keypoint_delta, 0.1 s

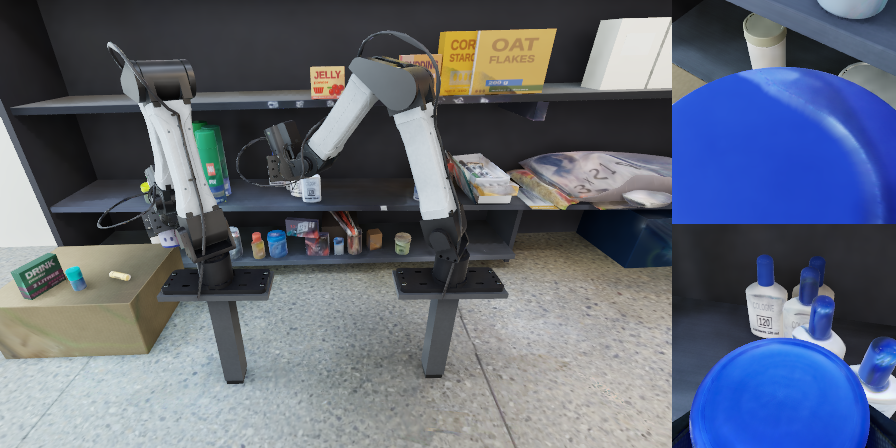R -137 302 920, -20 29 94, 97 -3 22, 58. L -454 437 840, -44 60 67, 83 -3 56, 83. Camera 439, 0 46 89, 100 0 0

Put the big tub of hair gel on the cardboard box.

R474511516509497504496499499 L462482514466470505491467511
